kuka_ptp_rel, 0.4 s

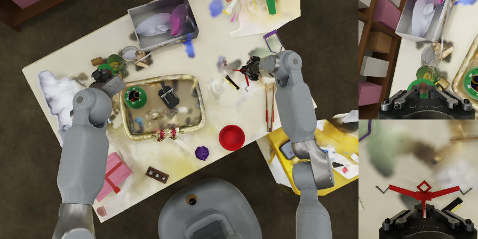R joints -30 56 23 52 138 12 78, 593 -469 39, 26 18 -95, -84 53 -13, 6. L joints -29 -85 96 -40 -59 28 35, 786 -1 238, 49 -20 -85, -87 -19 -46, 13. Camera 469 -108 1263, 5 -3 -100, -47 -88 0

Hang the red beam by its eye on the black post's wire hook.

R: PTP_REL {A1 -9.24, A2 -4.51, A3 -6.11, A4 20.29, A5 -0.07, A6 2.22, A7 -4.00}
R: GRIP(0.0)
L: GRIP(0.0)
